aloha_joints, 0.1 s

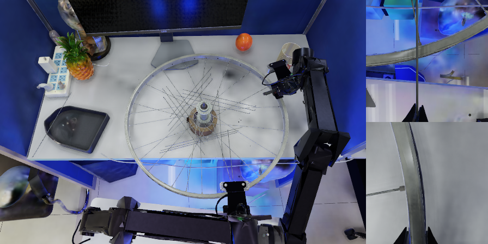R joints -3 136 129 -66 -9 -27, 531 -302 71, 26 13 -96, 44 -90 0, 13. L joints -91 127 121 -79 -26 -97, 82 -146 130, 41 -9 -91, 12 -98 15, 1. Camera 12 -14 886, 40 7 -91, 11 -99 -2
[-1.588, 2.211, 2.115, -1.381, -0.462, -1.695, 0.01, -0.049, 2.371, 2.249, -1.153, -0.159, -0.480, 0.14]

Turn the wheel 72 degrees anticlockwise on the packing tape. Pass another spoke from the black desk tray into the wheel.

[-1.512, 2.232, 2.143, -1.405, -0.476, -1.615, 0.00, -0.049, 2.371, 2.249, -1.153, -0.159, -0.480, 0.00]
